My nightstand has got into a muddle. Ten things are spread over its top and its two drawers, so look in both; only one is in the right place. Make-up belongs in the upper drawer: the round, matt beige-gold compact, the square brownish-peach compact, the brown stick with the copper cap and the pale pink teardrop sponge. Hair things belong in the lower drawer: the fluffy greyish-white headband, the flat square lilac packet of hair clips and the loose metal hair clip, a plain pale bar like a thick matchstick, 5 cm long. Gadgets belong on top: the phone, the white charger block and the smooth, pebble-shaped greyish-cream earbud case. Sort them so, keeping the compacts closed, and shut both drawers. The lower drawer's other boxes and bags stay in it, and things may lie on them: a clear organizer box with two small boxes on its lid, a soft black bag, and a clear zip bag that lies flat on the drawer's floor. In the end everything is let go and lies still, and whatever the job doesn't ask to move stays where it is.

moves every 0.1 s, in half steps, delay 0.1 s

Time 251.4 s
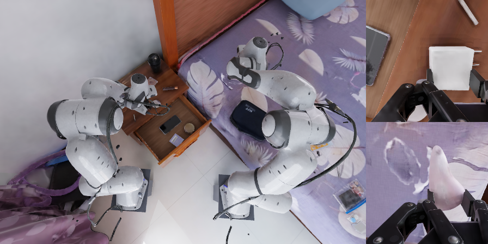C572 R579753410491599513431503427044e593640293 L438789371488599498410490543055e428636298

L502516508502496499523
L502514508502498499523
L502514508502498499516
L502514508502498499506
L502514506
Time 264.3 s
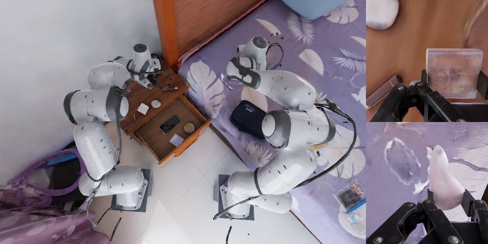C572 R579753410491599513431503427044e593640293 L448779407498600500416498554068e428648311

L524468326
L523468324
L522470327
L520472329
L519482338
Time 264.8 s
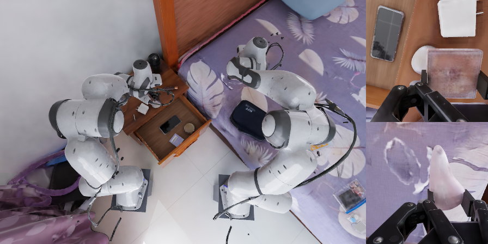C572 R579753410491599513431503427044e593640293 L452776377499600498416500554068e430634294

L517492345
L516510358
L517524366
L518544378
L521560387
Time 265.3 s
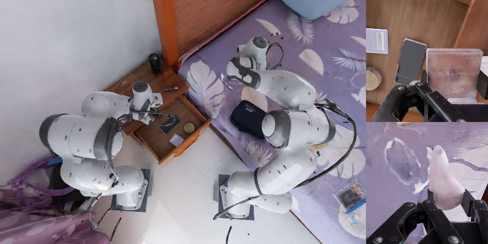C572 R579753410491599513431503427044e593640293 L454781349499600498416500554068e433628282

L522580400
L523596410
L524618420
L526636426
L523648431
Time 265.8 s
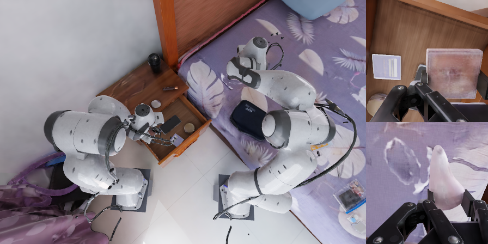C572 R579753410491599513431503427044e593640293 L456796329500600501415499553068e439632288

L518658434
L512654455
L504648472
L501630498
L501614512
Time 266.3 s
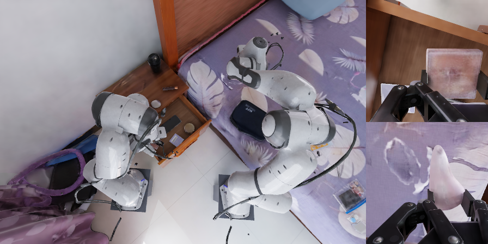C572 R579753410491599513431503427044e593640293 L458818315501600498415502553068e457650307

L502594520
L504580522
L506564521
L510556520
L513546517
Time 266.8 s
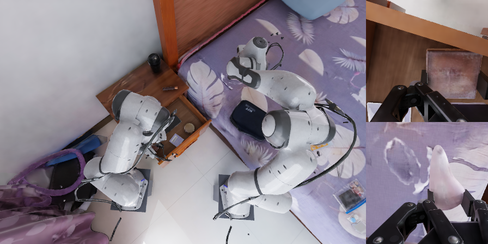C572 R579753410491599513431503427044e593640293 L456829316500600499415501553068e465664314

L515540514
L514534513
L516532512
L515530508
L514528504
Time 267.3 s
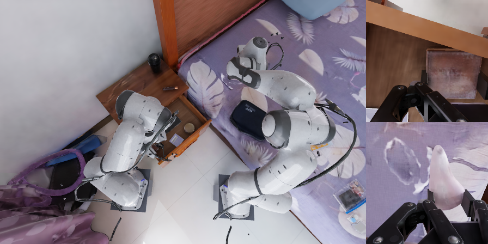C572 R579753410491599513431503427044e593640293 L456831317500600499416500554068e466667316

L514526504502500499521
L514526506502500499521
L515524508502500499521
L515522508502500499514
L515522508502500499505
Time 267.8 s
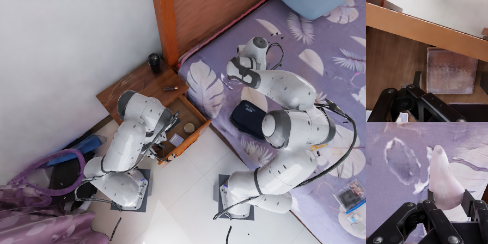C572 R579753410491599513431503427044e593640293 L456832316500600499415500553089e467668316

L515522508
L515522508
L515522508
L513520509
L512520507
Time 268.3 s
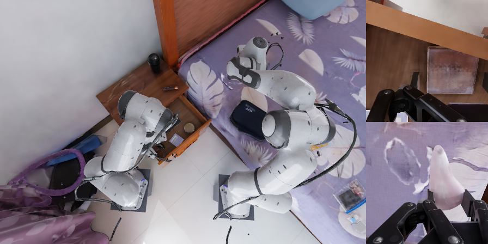C572 R579753410491599513431503427044e593640293 L457833317500600500415500553089e467669316

L509516503
L505510503
L505508503
L503506503
L505506503
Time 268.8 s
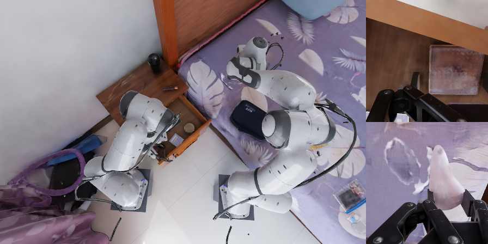C572 R579753410491599513431503427044e593640293 L458834317500600500415500553089e468670316

L505506503
L505506503
L503504503
L503504503
L503504503
L502504501
L502504501
L502504501
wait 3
L496476495
L494450487
L504422501500504500500
L513398517500508500500
L535406554501518504500
L553422582502526506500
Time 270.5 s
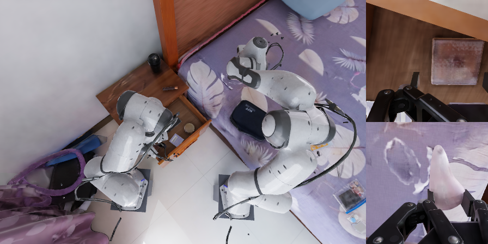C572 R579753410491599513431503427044e593640293 L460827320500600501416500554089e466664313

L567448601502532508500
L576470609502536508500
L572488610502536508500
L565500608503536510500
L543508598500528508500
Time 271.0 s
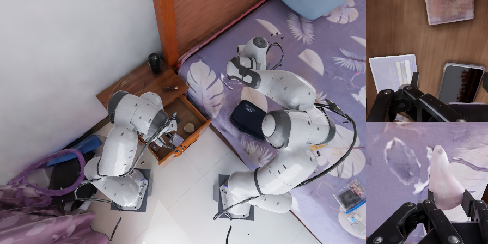C572 R579753410491599513431503427044e593640293 L477821340498600505429495570089e463656309

L526514588500520506500
L511520574497514505500
L500520565497510505500
L497520553497508503500
L497516547497508503500
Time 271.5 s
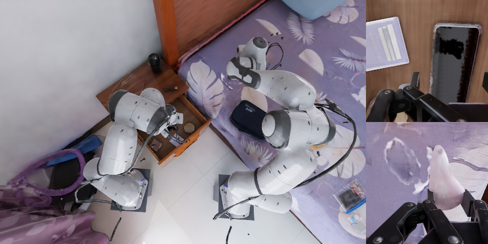C572 R579753410491599513431503427044e593640293 L481823352497600506432493573089e462658312

L495510533497506503500
L492506521497506505500
L489504512499506504500
L487502506499506504500
L487500504497506505500
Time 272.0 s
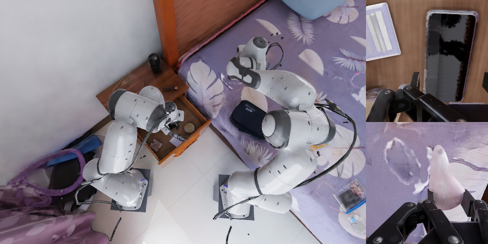C572 R579753410491599513431503427044e593640293 L482825355497600506433494574089e461660314

L487500504499506504500
L487498506499506504500
L485498506499506504500
L485498506499506504500
L485498506499506504500
L485498506499506504500
L485498506499504504500
L485498506
L487498506
L488498503
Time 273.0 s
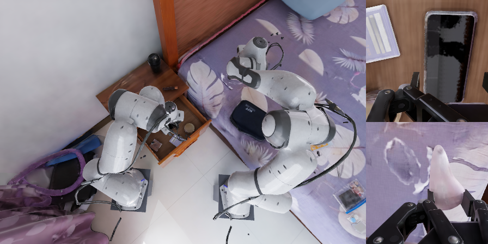C572 R579753410491599513431503427044e593640293 L482825355496600506434493575089e461660314

L488498503
L490498503
L493498504
L493498504
L495498504
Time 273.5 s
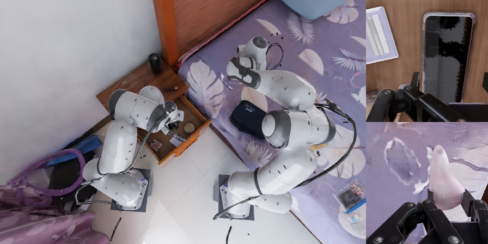C572 R579753410491599513431503427044e593640293 L481825355495600505434493575089e461660314

L494498502
L494498502
L496498501
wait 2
L500516500494502495500
L500532500489504493500
L502532499491502492500
L502540501494500493500
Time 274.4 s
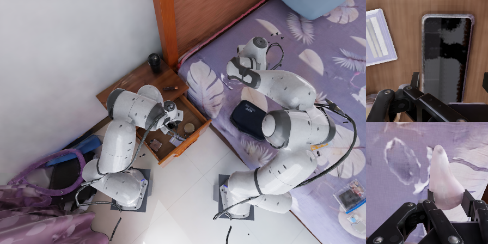C572 R579753410491599513431503427044e593640293 L480827356497600503435496576089e459662316

L506542500496500495500
L514536498
L518534497
L516530499
L515524500
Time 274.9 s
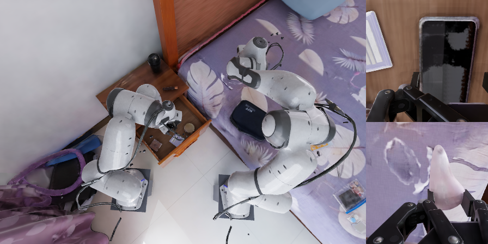C572 R579753410491599513431503427044e593640293 L479832355497600500435498576089e457666319

L513522502
L513520502
L513518502
L513516500
L513514500
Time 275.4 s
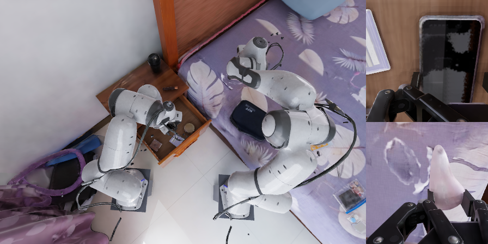C572 R579753410491599513431503427044e593640293 L479835356497600500435498576089e458669321

L511510501
L510508497
L507508494
L507506494
L507506494
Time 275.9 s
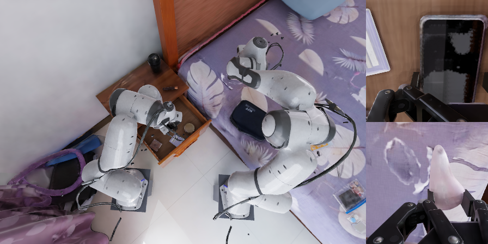C572 R579753410491599513431503427044e593640293 L480836355497600500435498576089e458670321

L507504496
L507502496
L508502498
L508502498
L508502498
L508502498
L508502498
L505502496
L501502496
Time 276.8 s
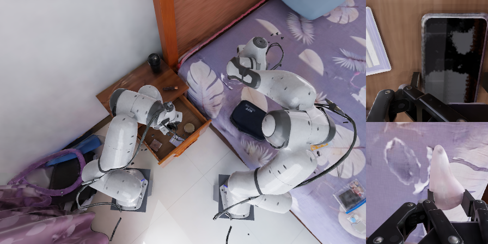C572 R579753410491599513431503427044e593640293 L481836355499600501435499576089e458670321

L499500496
L497500497
hold
hold
hold
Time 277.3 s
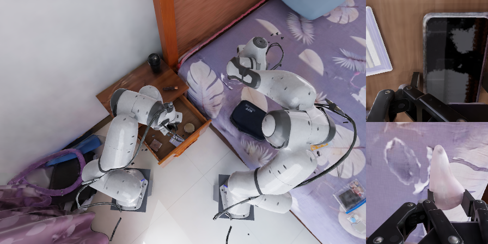C572 R579753410491599513431503427044e593640293 L481836355499600502435498576089e459670321

hold
L497504497
L497504497
L497506497
L497506497
L497506497
L497506497
L497506497
L497506497
L497506497
L497506497
L497506497
L497498497
L497490497
L497490497
L497492497
L497492497498500501460
L497492497498500501460
L495494497499498502460
L494500500499498502460
L496500499499498502460
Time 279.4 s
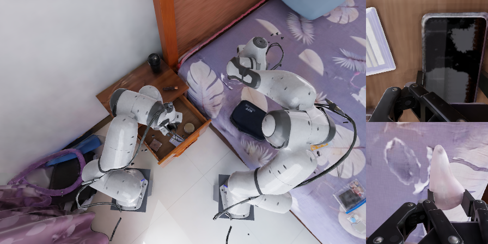C572 R579753410491599513431503427044e593640293 L481835355500600502435499576079e459669320

L496500499499498502460
L496500499
L496500499
L496500499
L496500499
L500480494
L505458490
L509420474
L512382463
L510344464
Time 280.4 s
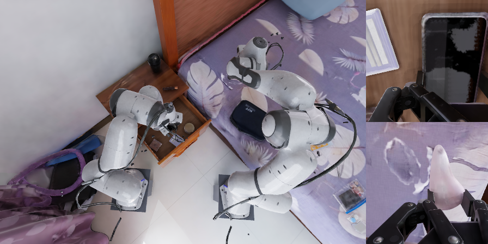C572 R579753410491599513431503427044e593640293 L483830353500600502436499577079e457662316

L505318469
L496304478497496503490
L485298486
L470308505
L459322523
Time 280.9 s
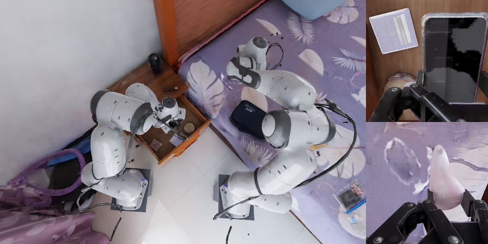C572 R579753410491599513431503427044e593640293 L486803352501600502435499576079e449645305

L442346542
L433366555
L420390574
L412406589
L408424604
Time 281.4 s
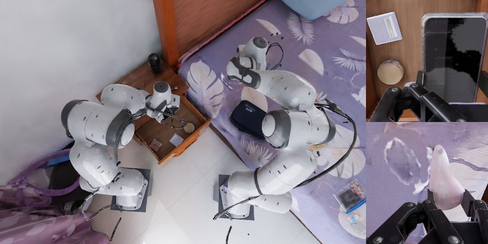C572 R579753410491599513431503427044e593640293 L474782364499600502435498576079e438633293

L408438613
L408456619
L409472623
L410496627
L411514629
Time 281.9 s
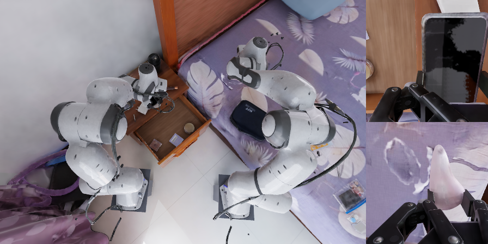C572 R579753410491599513431503427044e593640293 L455774384498600504435496576079e432635296

L413532628493500498490
L415540627
L432554608
L448564591
L468566562
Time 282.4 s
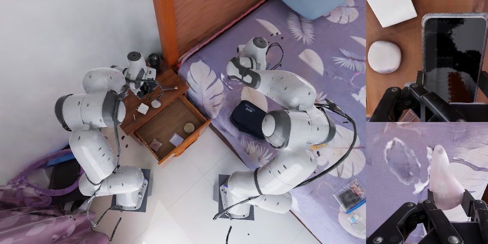C572 R579753410491599513431503427044e593640293 L440782403499600503434497575079e427645308

L483560542
L490546530
L493534525
L494520523
L494514521
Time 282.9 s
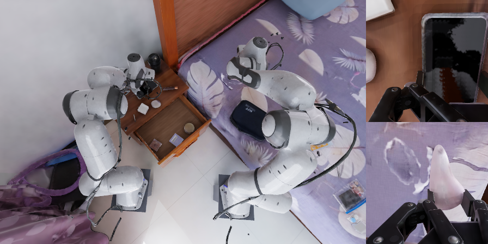C572 R579753410491599513431503427044e593640293 L439794406500600500435500576079e426653316

L493508519
L492504517
L494500516
L494498514
L495500510
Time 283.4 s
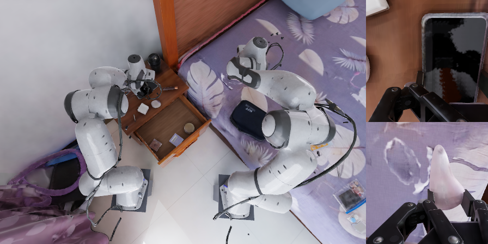C572 R579753410491599513431503427044e593640293 L439795407500600501435499576079e426655318

L493502506
L493502506501500502514
L493502506501500502511
L493502506501500502511
L493502506501500502505
L493500504
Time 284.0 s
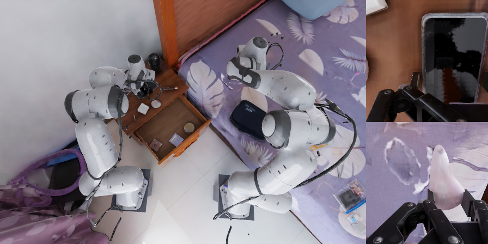C572 R579753410491599513431503427044e593640293 L439796407500600501435499576089e426655318

L493498504
L493496504
L495496504
L495496504
L495496504
L495496504
L495496504
L497496505
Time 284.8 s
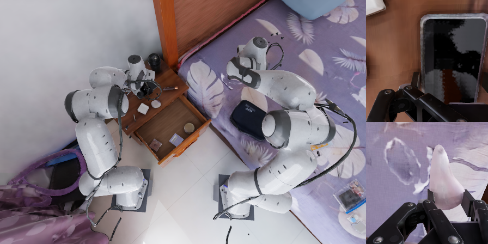C572 R579753410491599513431503427044e593640293 L438796407499600501435499576089e426655318

L499496504
L499496502
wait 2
L500472494
L500446487
L515418487498504501461
L530394483498508501461
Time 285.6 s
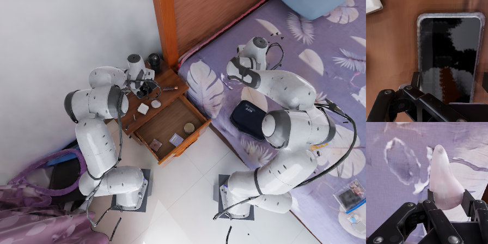C572 R579753410491599513431503427044e593640293 L438791409499600503435497576081e427653316

L566402483496524499464
L595422482494538500474
L617448480493548498484
L627468483494554500493
L626478490494556500500
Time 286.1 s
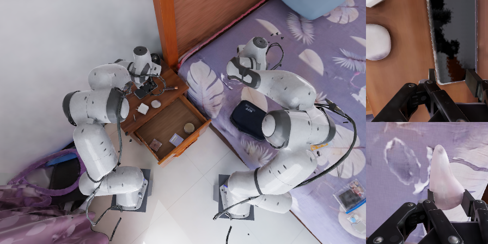C572 R579753410491599513431503427044e593640293 L454779409499600503452497588049e430648312

L624480495494556500500
L608484499494550500500
L594488501494544500500
L574496503494536500500
L559498503496530499500
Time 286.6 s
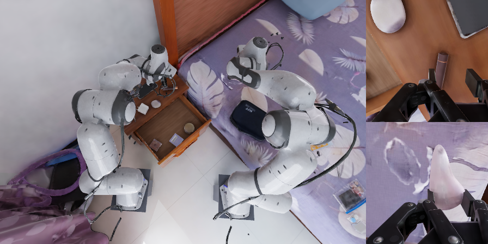C572 R579753410491599513431503427044e593640293 L475775408499600502479498598049e436649312

L538500503496520499500
L524502503496514499500
L511502501496508499500
L506502500496506499500
L504500499496506499500
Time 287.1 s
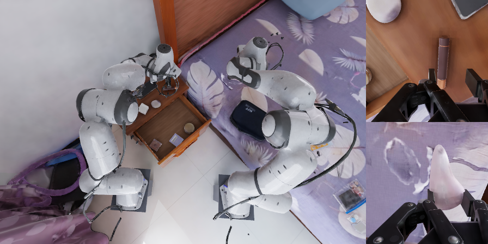C572 R579753410491599513431503427044e593640293 L479775408499600502487498599049e437650314

L504500499496504499500
L506500498496504499500
L506500498494504500500
L505500496494504500500
L506500498496504499500
L506500498496504499500
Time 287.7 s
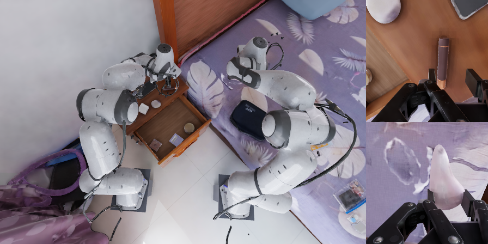C572 R579753410491599513431503427044e593640293 L479775409499600502487498599049e437651314

L506500498496504499500
L506500498496504499500
L505502496496504499500
L505502496496504499500
L506502498
L504500499
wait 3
L503500497
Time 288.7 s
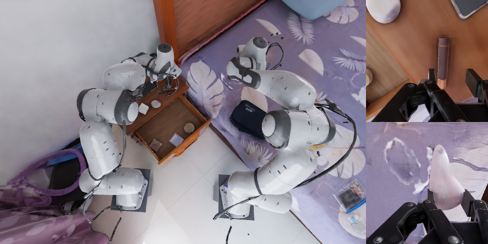C572 R579753410491599513431503427044e593640293 L480775409499600501488499599049e437651314

hold
hold
hold
hold
L507524504
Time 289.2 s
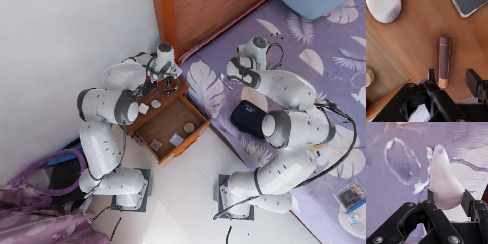C572 R579753410491599513431503427044e593640293 L480775408499600500489500599049e437652315

L514546506499498498500
L515546508
L513552509
L512550511
L508544512
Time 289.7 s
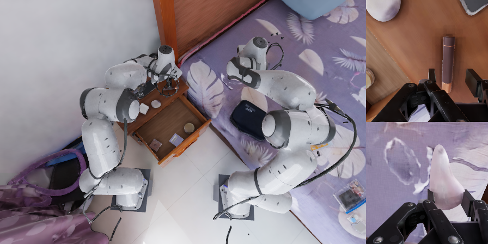C572 R579753410491599513431503427044e593640293 L481782408500600498489502599049e437655317

L507540510
L505534511504496501500
L503528512504496501500
L501524512507496502500
L501522512507496502500
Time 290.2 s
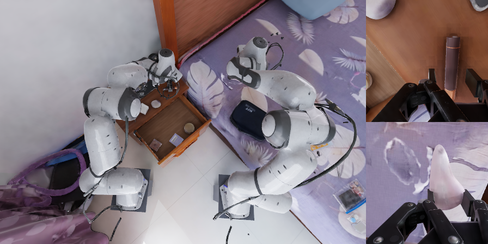C572 R579753410491599513431503427044e593640293 L482789408501600497489503599049e437659320

L501522510507496502500
L501518510507496502500
L500512506507496502500
L499506502507496502500
L499504502505496503500
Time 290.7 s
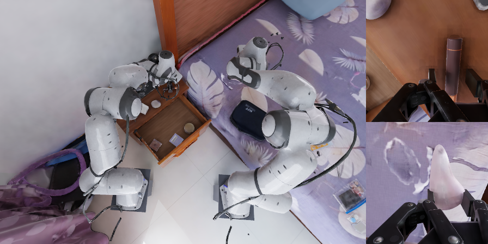C572 R579753410491599513431503427044e593640293 L482791408501600497490503599049e438660321

L499502502505496503500
L499502502505496503500
L499502502505496503500
L499502502505496503500
L499502502505496503500
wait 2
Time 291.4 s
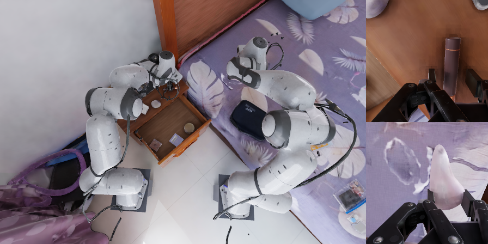C572 R579753410491599513431503427044e593640293 L482792409500600499488501599049e439660321

L497498497
L497498497502498499460
L496498495502500499460
L496498495500500500460
L496496495500500500464
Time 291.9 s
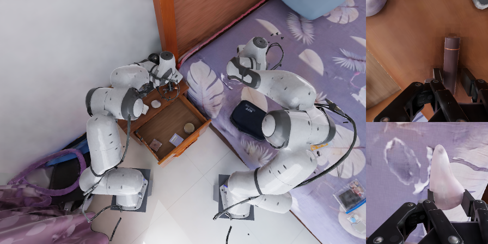C572 R579753410491599513431503427044e593640293 L482792409500600500488500599026e439660321

L496496495500500500474
L496496495500500500482
L496496495500500500482
L496496495500500500482
L496496495
L496496495
L496496495
L496496495
L496496495
L497496497
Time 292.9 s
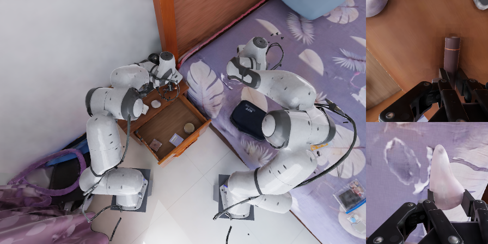C572 R579753410491599513431503427044e593640293 L482792408500600500488500599019e439660321

L498496499
L500496500
hold
hold
hold
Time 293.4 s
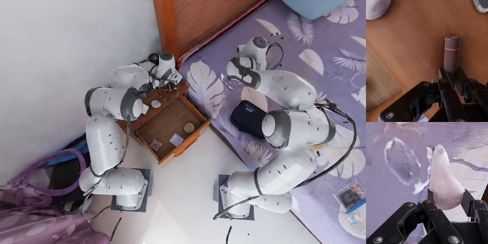C572 R579753410491599513431503427044e593640293 L481791408500600500488500599019e439659320

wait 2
L498474494500496500490
L496448487500494500490
L500424479500478500490
L506410471498462501490
L520426448496450499490
L532450432496446499490
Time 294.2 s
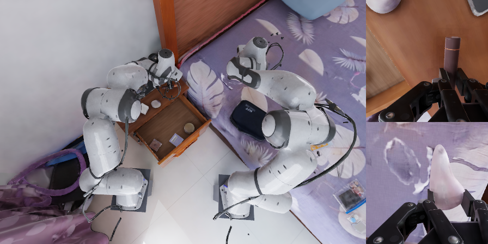C572 R579753410491599513431503427044e593640293 L482780406500600502470498595019e440652315

L542478408494444500490
L546498395494442502490
L545514393498442501490
L542520394500442500490
L536530402500440500490
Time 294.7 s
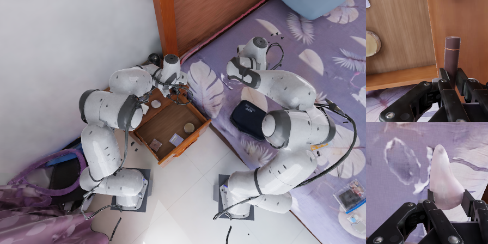C572 R579752410491599513431503427044e593640293 L491781388500600500439500579019e444646308

L532538409500440500490
L527550421500440500490
L527560429499440498490
L526574440501442498490
L525584449501442498490
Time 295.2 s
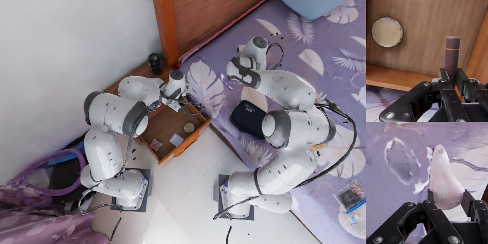C572 R579752410491599513431503427044e593640293 L496791373500600500415500552019e450645305

L525600459500442500490
L525612465500440500490
L527622471500440500490
L528626473499442498490
L524626482500454500490
